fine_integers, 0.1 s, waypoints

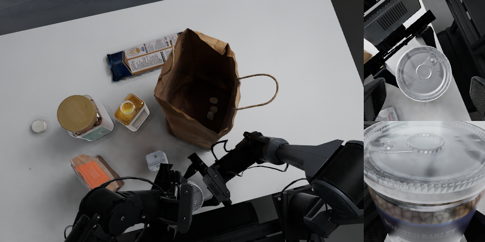R 119 3 72, -34 84 -42, 93 37 -1, 70. L 121 31 184, -19 -48 -86, -94 35 0, 86. Camera 204 15 791, 16 -6 -99, -25 -97 2
11948,259,7211,-11752,-17271,-7366,7017,12115,3135,18444,15136,-21895,4159,8605

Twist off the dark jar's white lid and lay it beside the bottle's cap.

11936,251,7205,-11763,-17315,-7409,5740,11903,2008,16361,15224,-21919,4388,8676
